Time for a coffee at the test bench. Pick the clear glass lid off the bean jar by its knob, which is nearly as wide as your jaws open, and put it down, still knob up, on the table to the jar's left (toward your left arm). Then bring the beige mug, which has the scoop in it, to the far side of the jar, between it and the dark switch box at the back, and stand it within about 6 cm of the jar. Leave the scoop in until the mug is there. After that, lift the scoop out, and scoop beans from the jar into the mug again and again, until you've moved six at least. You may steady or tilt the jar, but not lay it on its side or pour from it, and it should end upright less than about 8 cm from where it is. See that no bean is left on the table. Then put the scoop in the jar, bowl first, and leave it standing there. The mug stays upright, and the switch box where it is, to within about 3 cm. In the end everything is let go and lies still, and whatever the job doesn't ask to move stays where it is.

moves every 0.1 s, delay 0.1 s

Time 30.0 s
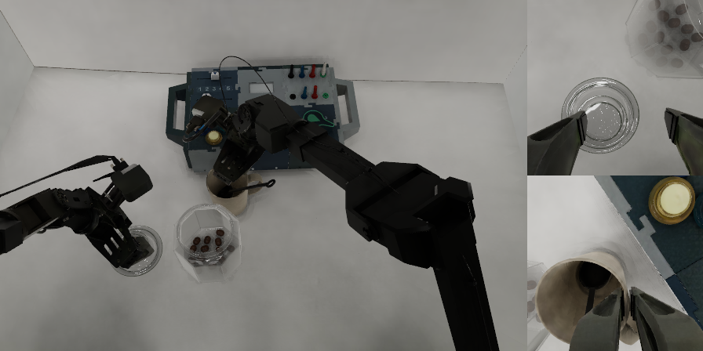C562 R489701360478597505552507585003 L449697323539591516561488421065

R500509499 L508508493505511487500
R502509498 L508508493505511486500
R501509497 L508508493505511486500
R501509498499500499517 L509507493504511486500
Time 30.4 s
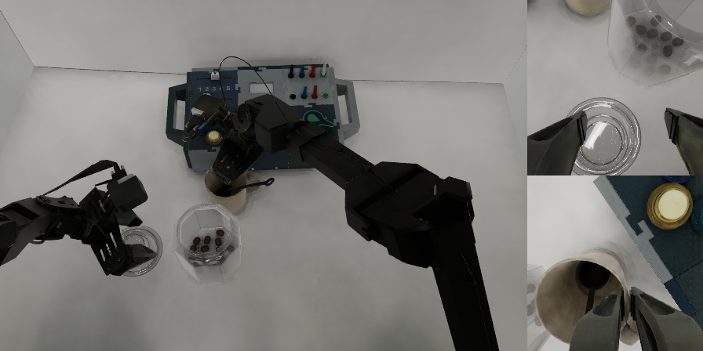C562 R489701361477597506552507585003 L452699323555582516543489411065

R501509498499500499517 L510507493504512487500
R503493497499500499517 L510507493505512487500
R505475496499500500506 L510507495505512487500
R504459497500502502507 L509506496504510488500
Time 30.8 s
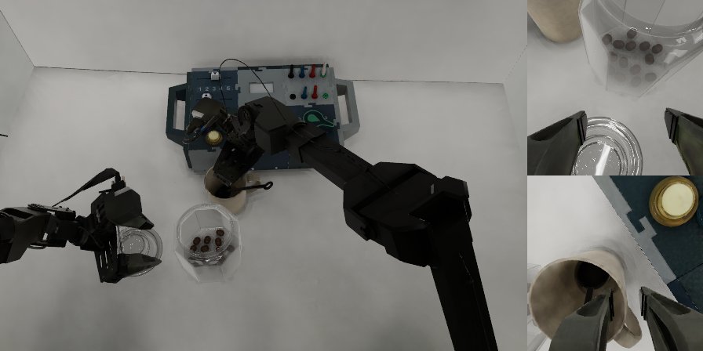C562 R490702360479598504551508585023 L456700321568572511525491404065

R503447500502505504500 L507504498503508490500
R503447500502508505500 L507504497503507492500
R504461500501506504500 L505503498502504494500
R505461498501508505506 L506504497501504494500
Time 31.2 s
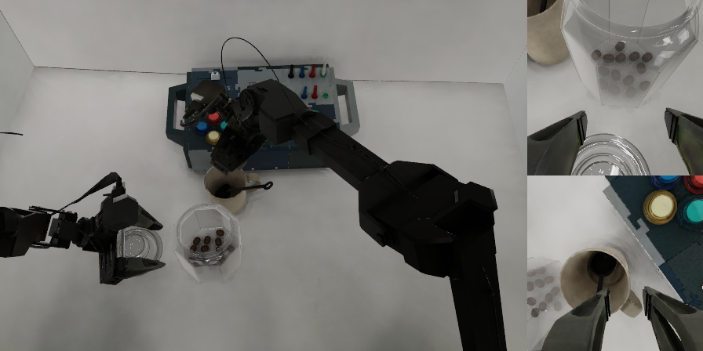C562 R489687359475597507555509583027 L458702320576565507514494401065

R508458496501511507506 L507505497501505493500
R509453496502511508500 L508505497502505493500
R517457491503513509505 L511508498501504495500
R523463485503515510505 L515511498500502496500
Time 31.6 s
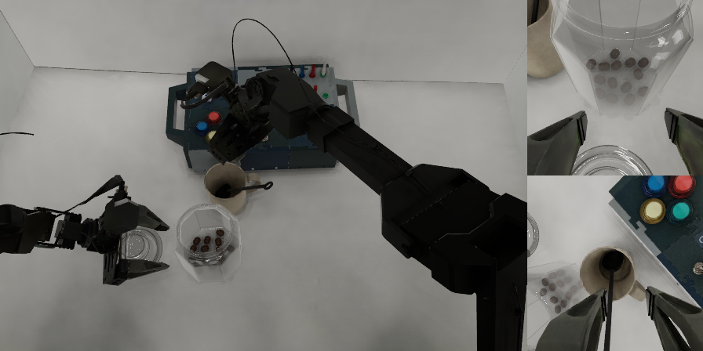C562 R491675356469594511564512576035 L461703321580560505508497400065

R522471484502513509500 L515511497499502497500
R525477481502513509505 L512508497
R529483477502514508505 L510505497
R531485475502514509500 L509503497
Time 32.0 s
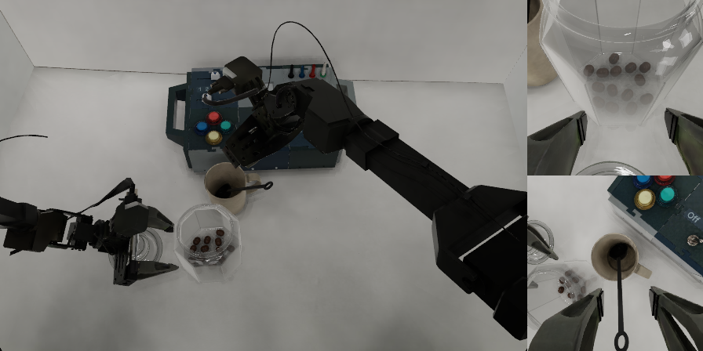C562 R498668349462590519573517566041 L465706321580559503506497400065

R532488474502515510500 L509502497
R530492474501515509500 L508502497
R526495479501514508500 L507502496
R517506487501511506500 L505501495
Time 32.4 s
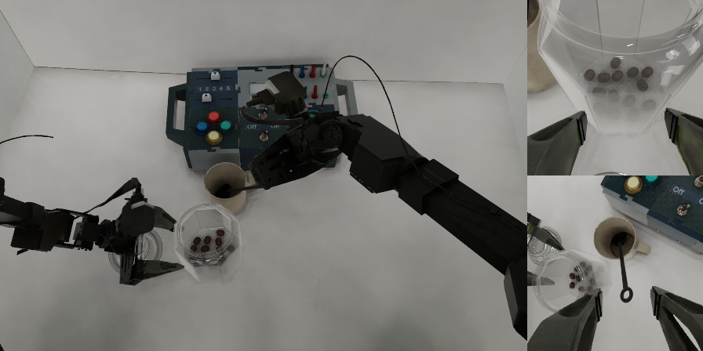C562 R507664339456585528580524554042 L467706321580559504507497400065

R509513496501509505500 L504501495
R505518500500508504500 L503501495
R504516501500507504500 L503501495
R503516500499505503500 L503501495
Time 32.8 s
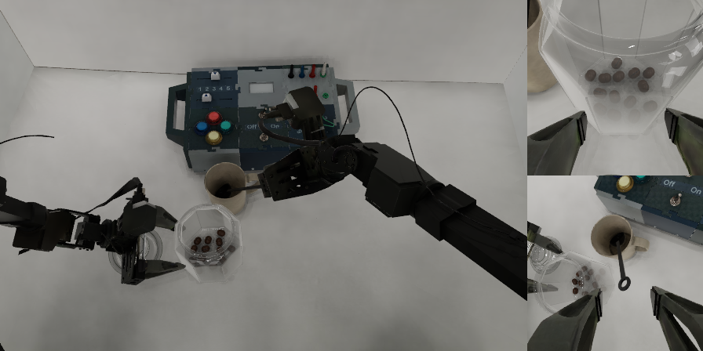C562 R508667338453581534583528548042 L467706321580559504507497400065

R503514500499504502500 L503501495
R502515500498503500500 L503501495
R501515501498502499500 L502501496
R500516501 L501500496
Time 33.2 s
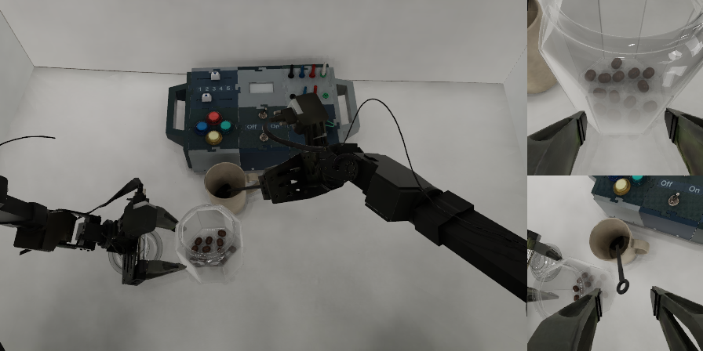C562 R508669339453580536584529545042 L467707321581559503507497400065

R500514501 L501500497
R500511499 L500501498
R501508499 L500500497
R500507498 L500500498
